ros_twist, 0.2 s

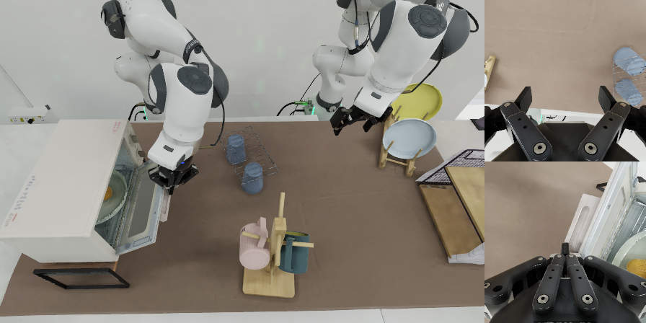R 652 -231 271, 14 -29 -95, 34 -88 32, 0. L 519 277 348, -15 -4 -99, 14 -99 2, 88. Camera 1051 -58 916, -61 3 -80, 4 100 1

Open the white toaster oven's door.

right_twist: {linear: {x: 0.000, y: 0.036, z: -0.133}, angular: {x: 0.02, y: 0.01, z: 0.02}}
right_gripper: {position: 0.000}
left_twist: {linear: {x: 0.000, y: 0.000, z: 0.000}, angular: {x: 0.00, y: 0.00, z: 0.00}}
left_gripper: {position: 0.088}
